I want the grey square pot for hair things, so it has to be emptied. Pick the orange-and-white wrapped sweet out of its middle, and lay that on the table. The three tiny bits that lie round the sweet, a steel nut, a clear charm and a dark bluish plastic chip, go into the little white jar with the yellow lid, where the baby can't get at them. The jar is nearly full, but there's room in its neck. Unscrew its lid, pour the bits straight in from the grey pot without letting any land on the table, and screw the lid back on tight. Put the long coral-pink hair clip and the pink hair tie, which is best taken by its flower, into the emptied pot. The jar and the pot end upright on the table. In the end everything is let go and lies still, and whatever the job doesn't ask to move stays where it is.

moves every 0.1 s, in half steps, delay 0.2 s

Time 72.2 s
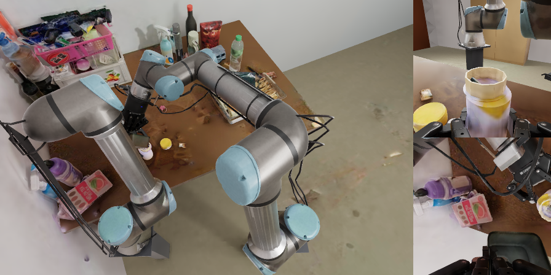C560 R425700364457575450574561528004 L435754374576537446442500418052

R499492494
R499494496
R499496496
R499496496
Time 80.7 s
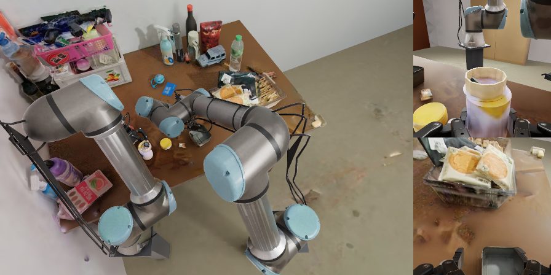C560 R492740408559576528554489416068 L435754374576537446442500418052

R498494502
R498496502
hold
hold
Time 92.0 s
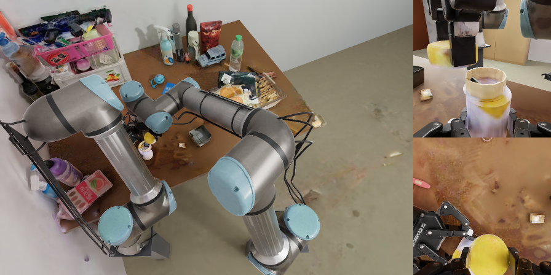C560 R440734381500600500600500496053 L435754374576537446442500418052

R478504479500474500490
R490504487500486500490
R493504493498494500490
R497504496
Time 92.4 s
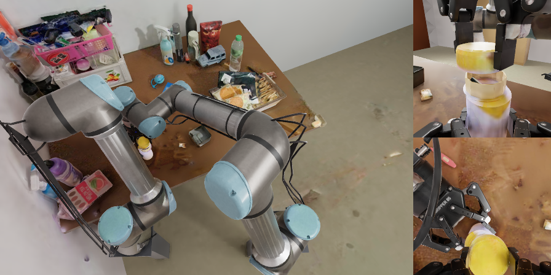C560 R435734376500600500598500518053 L435754374576537446442500418052

R497504496
R499506496
R500506498
R500506498
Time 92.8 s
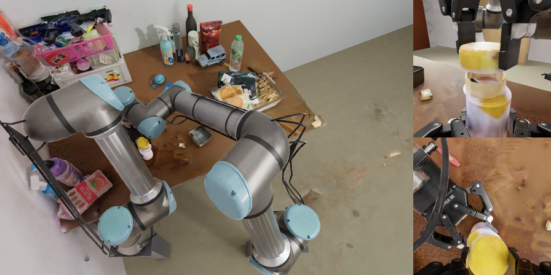C560 R434734376499600500598501520053 L435754374576537446442500418052

R500506498
R500504498
R500504498
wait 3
R500508500
R500512500
R500516500
R500514500
R502516498
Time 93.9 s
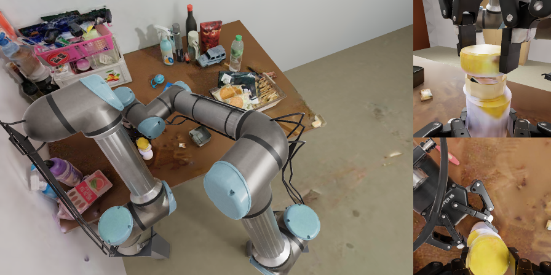C560 R434735376500600499598500520053 L435754374576537446442500418052

R502516498
R502516498
R502514500
R500512500
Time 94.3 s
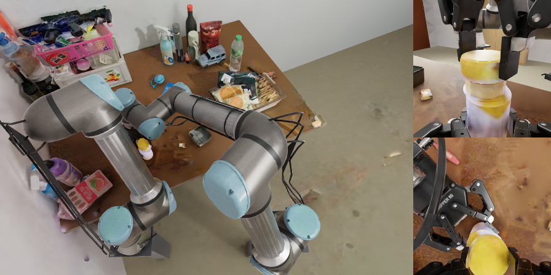C560 R434736376500600500598500520053 L435754374576537446442500418052

R500512500
R500510500
R500510500
R500510500
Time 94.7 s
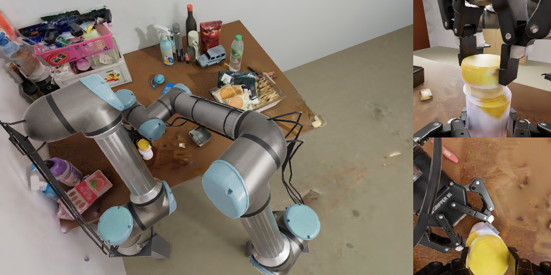C560 R434738376500600499598500520053 L435754374576537446442500418052

R500510500
R500510500
R500508500
R500508500
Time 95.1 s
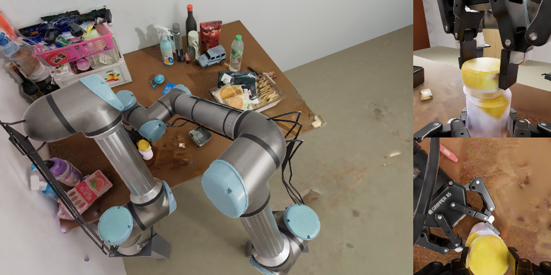C560 R434739376500600499598500520053 L435754374576537446442500418052

R500508500
R500510500
R500508500
R500508500
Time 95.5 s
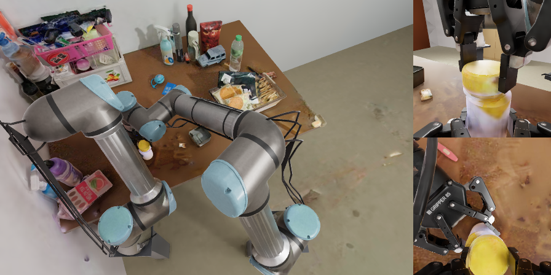C560 R434740376500600499598500520053 L435754374576537446442500418052

R500506500
R500504500502518500490
R500502500502536500490
R500502500502552500490
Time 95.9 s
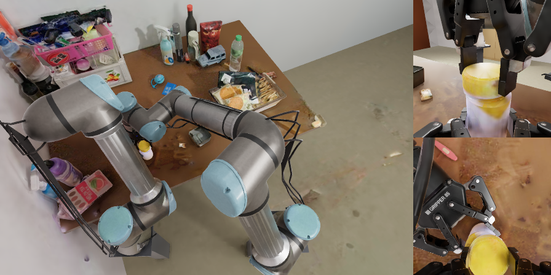C560 R434741376500600499598500520053 L435754374576537446442500418052

R500500500500562500490
R500500500500568500490
R500500500500572500490
R500500500500572500490
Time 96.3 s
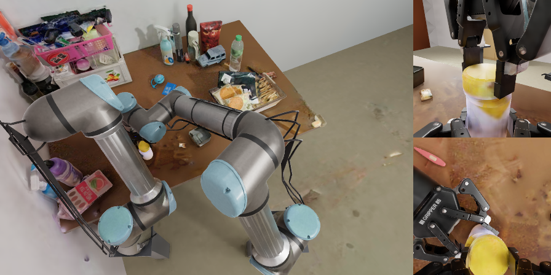C560 R434741376500600500600500501053 L435754374576537446442500418052

R500500500500574500490
R500500502500574500490
R500500502500574500490
R500498502500574500490
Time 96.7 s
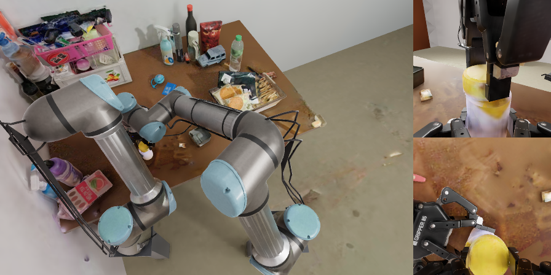C560 R434741376500600500596500472053 L435753374576537446442500418052

R500498502500574500490
R500498502500574500490
R500498502500574500490
R500498502500574500490
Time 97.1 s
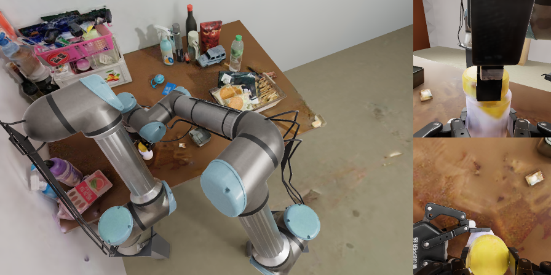C560 R434741376500600499583500444053 L435753374576537446442500418052

R500498502502574500490
R500498502502574500490
R500498502502574500490
R500498502502574500490
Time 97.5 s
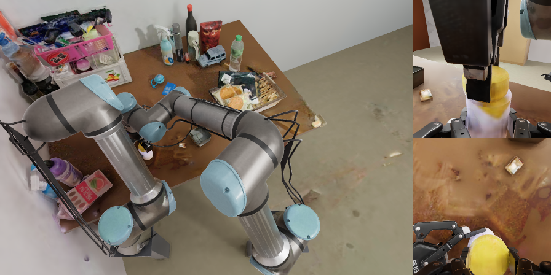C560 R434741376500600499561499421053 L435753374576537446442500418052

R500498502500574500490
R500498502500574500490
R500496500500574500490
R500496500500556500490
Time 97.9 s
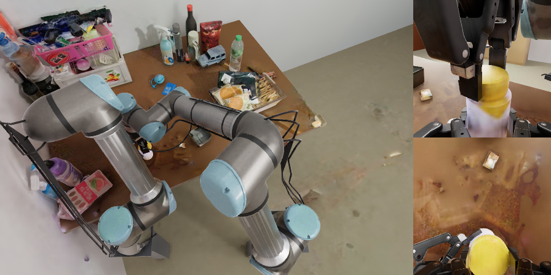C560 R434741376500600500534500406053 L435753374576537446442500418052

R500496500500538500490
R500496502500522500490
R500496502500512500490
hold
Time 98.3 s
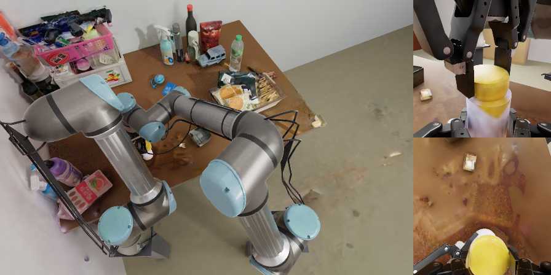C560 R435741375500600499510499401053 L435754374576537446442500419052

hold
hold
hold
hold
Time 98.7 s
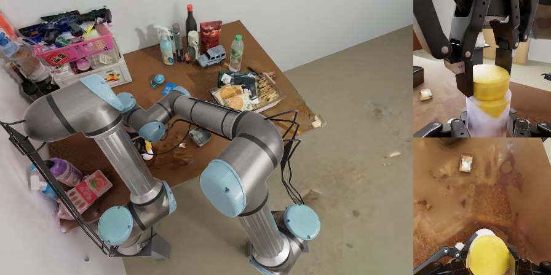C560 R435741375500600499507499400053 L435754374576537446442500419052

hold
hold
R498498502502500502515 L500500500500500500535
R498498502502500500515 L500500500500500500535
R498498502502498500515 L500500500500500500535
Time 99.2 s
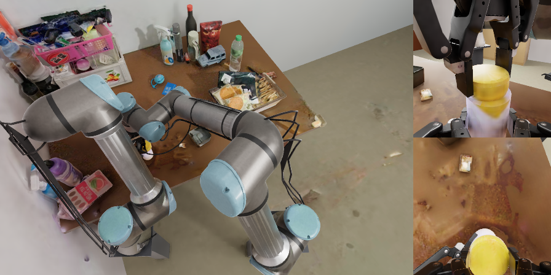C560 R435741375500600499506499400053 L435754374576537446442500418052

R498498502502498500515 L500500500500500500535
R500490498500498500512 L491496506500500500532
R501484496 L483492511500500500517
R501476496 L476488516
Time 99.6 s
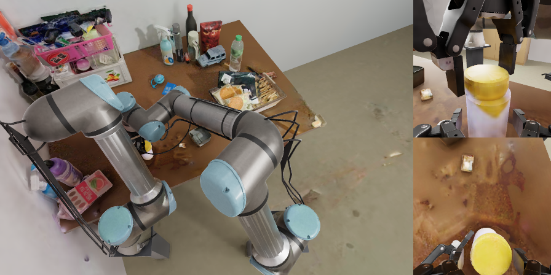C560 R434741376500600500506500400068 L435754375576537446442500418077

R501470496 L473486519
R501476496 L476488516
R501476496 L478490516
R501478496 L478490516
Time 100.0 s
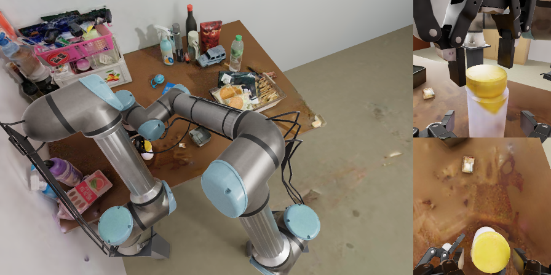C560 R434738376500600500506500400068 L433752376576537446442500418087

R501478496 L480490513
R501480496 L480490513
R501480496 L480490513
R501482496 L481490511
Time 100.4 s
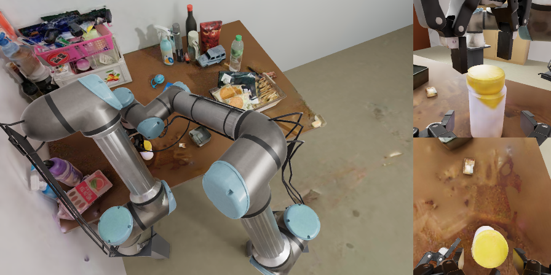C560 R434735376500600500506500400068 L430751378576537446442500418087

R501484496 L483492511
R501488496 L487490508
R501492496 L489488508
R501496496 L491488506
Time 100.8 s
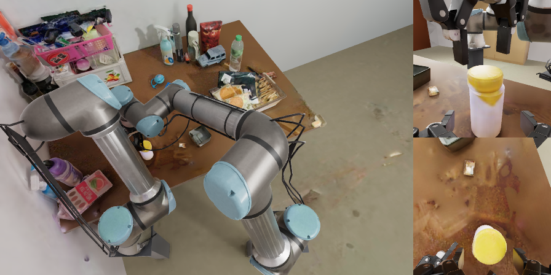C560 R434732376500600500506500400068 L428750380576537446442500418087

R501500496 L493488505
R501502496 L492488503
R501502496 L494488503
R501502496 L494490503
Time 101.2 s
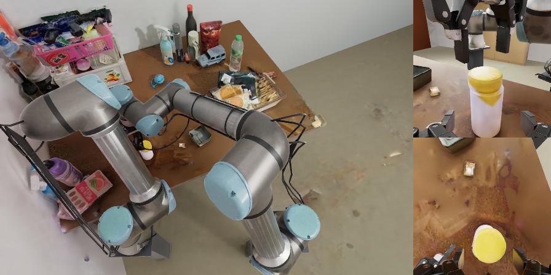C560 R434732376500600500506500400068 L427749380576537446442500418087

L496490503
L498490500
L498490500
L498490500
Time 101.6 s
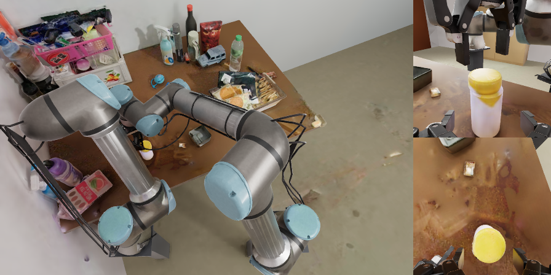C560 R434731376500600500506500400068 L427748381576537446442500418087

L498490500
L498490500
L498490500
L498490500
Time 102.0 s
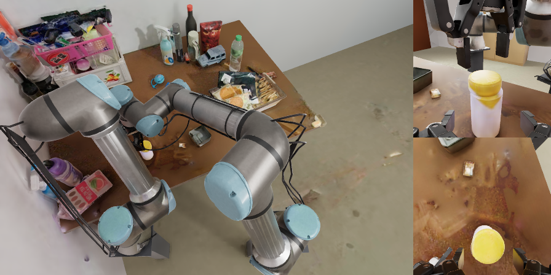C560 R435732376500600500507500400068 L426747381576537446442500418087

L498490500
L500490500
L500490500
L500492500
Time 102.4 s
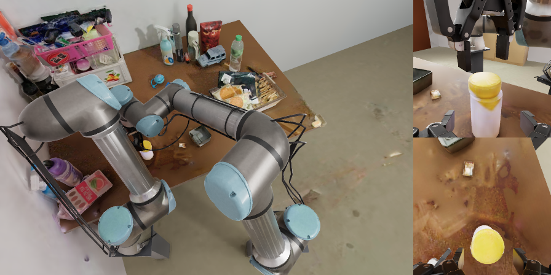C560 R435732376500600500507500400068 L426746381576537446442500418087

L500494500
hold
hold
hold
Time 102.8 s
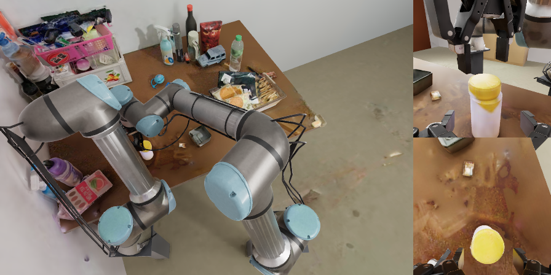C560 R435732376500600500507500400068 L426745381576537446442500418087

R510492515500504502500
R542468546501514504500
R593434591501526508500
R657396635500542512500
R642410617500538510500
R690386638502548514500
R737366645503558518500
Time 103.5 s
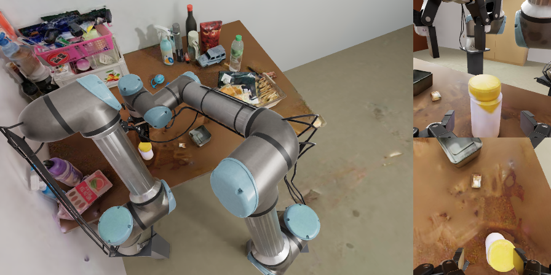C560 R444725385497600500497500400068 L426745381576537446442500418087

R701390616502548516500
R745372615505558517500
R684406578504544514500
R724392574506554515500
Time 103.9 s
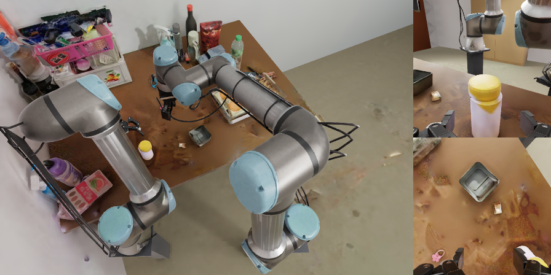C560 R468710402491600502476500403068 L426745381576537446442500418087

R753384563507560517500
R710406546506550513500
R724404533508552513500
R713410517508550513500
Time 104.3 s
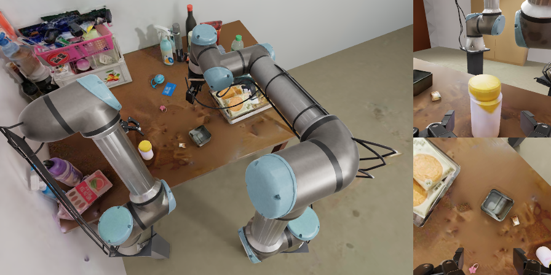C560 R494697412486599507456500410068 L426745381576537446442500418087

R700418507508548513500
R660436499507540509500
R609458495505528507500
R564476496503516504500
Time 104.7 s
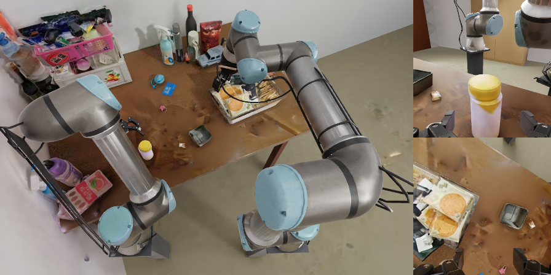C560 R520686415482597514438500422068 L426745381576537446442500418087

R534488497500508502500
R516496498
R508500497
R504500497
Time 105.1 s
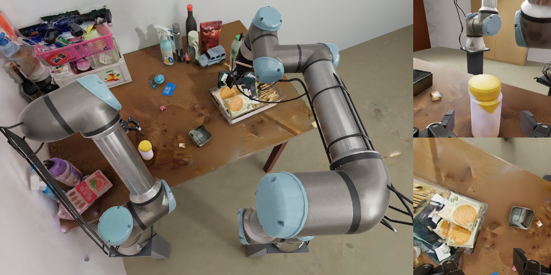C560 R530682415482597518431500427068 L426745381576537446442500418087

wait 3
L498504500502500502500
L494512503503502508500
L489524508509504517500
L482536515513506530500
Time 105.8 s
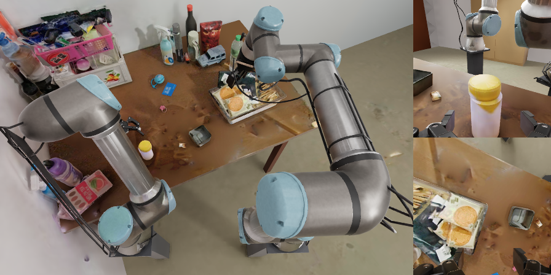C560 R531682415482597517431500428068 L426745381576538446442500418087

L475548524519508544500
L465554536525508555500
L457558549532506564500
L447554565538504571500
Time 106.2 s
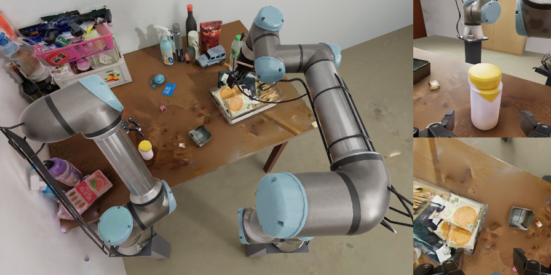C560 R531682415482597517431500428068 L424749382570548447440497420087

L439544578542502576500
L436530593547498578500
L433514604551494579500
L432496610553490577500
